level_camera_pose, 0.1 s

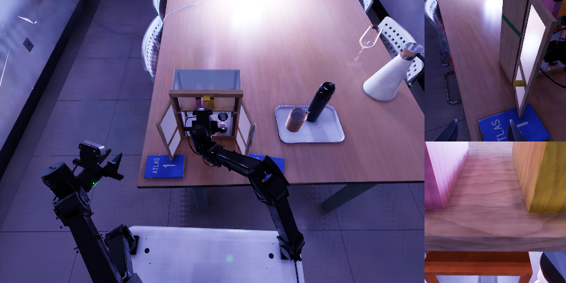R -45 813 599, 3 25 97, 100 0 -3, 36. L -336 669 350, 32 35 88, 94 1 -35, 39. Camera 962, -2 86 51, 100 2 0
R489703400503525597600500497036 L416667337532535588594501465039

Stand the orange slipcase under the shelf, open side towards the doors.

R488703401502525597600500498000
